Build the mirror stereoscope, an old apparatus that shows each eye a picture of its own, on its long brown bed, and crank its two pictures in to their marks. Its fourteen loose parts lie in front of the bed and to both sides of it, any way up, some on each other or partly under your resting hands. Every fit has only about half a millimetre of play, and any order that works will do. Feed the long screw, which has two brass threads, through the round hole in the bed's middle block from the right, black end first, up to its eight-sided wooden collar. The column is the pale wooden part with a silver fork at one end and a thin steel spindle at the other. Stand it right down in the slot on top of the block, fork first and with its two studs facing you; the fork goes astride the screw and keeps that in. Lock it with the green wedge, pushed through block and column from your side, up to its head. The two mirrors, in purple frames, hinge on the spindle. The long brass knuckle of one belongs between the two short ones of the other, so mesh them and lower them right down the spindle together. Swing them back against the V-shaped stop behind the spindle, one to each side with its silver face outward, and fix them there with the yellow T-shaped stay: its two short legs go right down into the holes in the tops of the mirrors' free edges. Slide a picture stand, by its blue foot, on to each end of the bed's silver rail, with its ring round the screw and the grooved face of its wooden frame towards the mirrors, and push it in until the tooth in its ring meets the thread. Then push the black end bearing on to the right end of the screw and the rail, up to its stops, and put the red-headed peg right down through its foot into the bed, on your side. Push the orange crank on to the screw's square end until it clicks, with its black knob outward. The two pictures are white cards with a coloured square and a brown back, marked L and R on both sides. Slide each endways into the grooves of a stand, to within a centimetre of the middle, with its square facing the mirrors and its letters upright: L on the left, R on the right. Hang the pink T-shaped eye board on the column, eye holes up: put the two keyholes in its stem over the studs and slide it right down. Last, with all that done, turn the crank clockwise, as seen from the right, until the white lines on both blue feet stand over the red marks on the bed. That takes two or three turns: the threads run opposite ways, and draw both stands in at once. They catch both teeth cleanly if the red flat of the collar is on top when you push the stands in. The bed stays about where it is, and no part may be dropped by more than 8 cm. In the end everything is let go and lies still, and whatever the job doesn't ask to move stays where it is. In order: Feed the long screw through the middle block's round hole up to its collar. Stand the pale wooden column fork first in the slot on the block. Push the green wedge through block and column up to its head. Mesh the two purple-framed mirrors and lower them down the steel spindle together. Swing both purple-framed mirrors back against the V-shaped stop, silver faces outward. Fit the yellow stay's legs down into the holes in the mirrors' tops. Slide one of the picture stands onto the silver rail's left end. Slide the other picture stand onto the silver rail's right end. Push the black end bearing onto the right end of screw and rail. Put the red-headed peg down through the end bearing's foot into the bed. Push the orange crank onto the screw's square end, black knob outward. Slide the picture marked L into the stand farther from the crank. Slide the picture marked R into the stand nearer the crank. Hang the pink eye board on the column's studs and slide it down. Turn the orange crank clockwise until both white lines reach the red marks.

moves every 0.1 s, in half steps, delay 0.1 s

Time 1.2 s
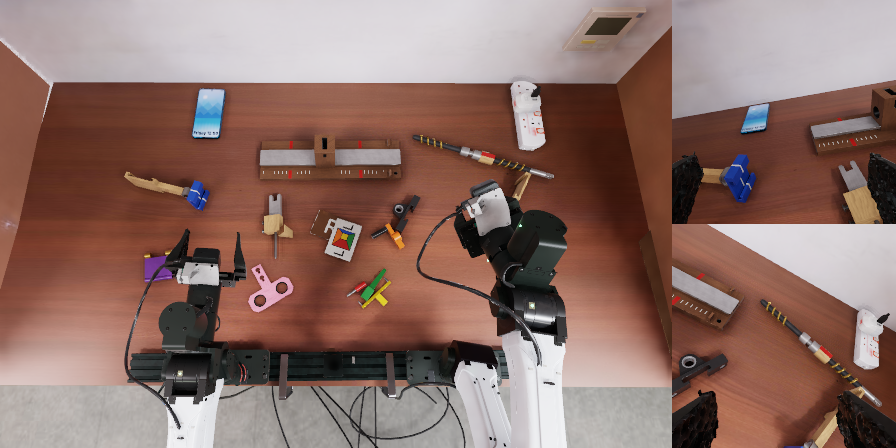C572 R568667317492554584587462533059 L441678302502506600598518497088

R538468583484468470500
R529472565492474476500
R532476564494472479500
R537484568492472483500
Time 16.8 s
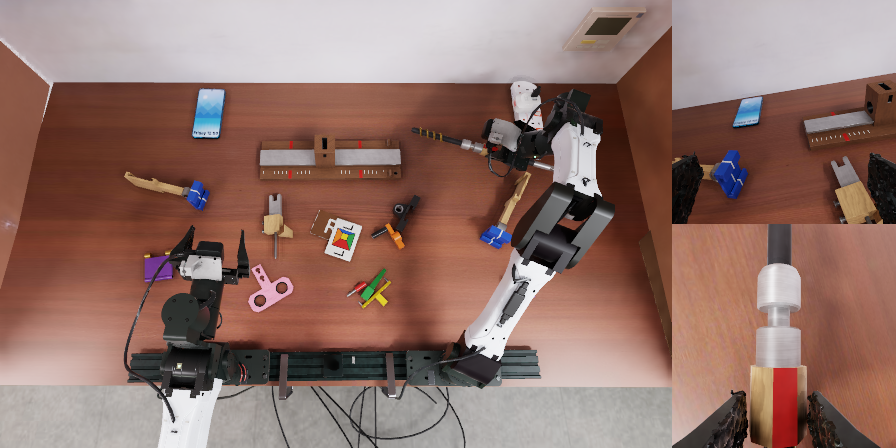C572 R595713369459584535527475593029 L444678305504512599599515494088

R425500505504482505490 L534452554492498480500
R421500500503482502490 L542458567487498479500
R416484507506480499490 L543474569486494481500
R415474508508478496490 L545482569488494485500
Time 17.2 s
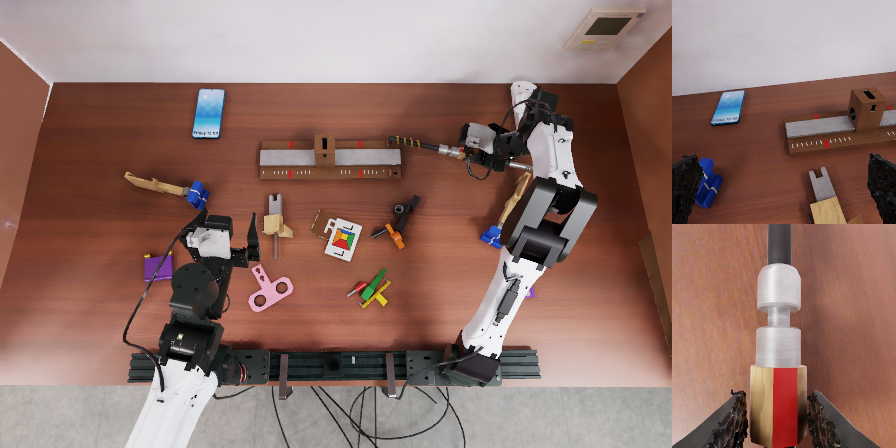C572 R582718369454584529519477596029 L450675313507521597599506491088

R424464509511480495490 L544488563490494486500
R427468504511480495490 L548492561493492488500
R426478496509480497490 L554492560496494488500
R428482493507480497490 L555496561496494488500
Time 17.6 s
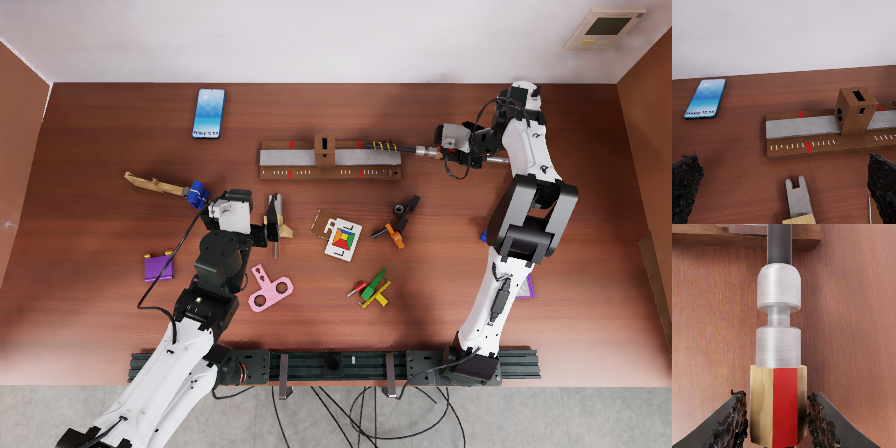C572 R568718369451583525508476597029 L459678323508530595600501491088

R440478493507484497490 L556504557495492489500
R452478497507488497490 L561504556499492490500
R463478497507492497490 L564508552499494490500
R463484497504494498490 L561518546498494492500
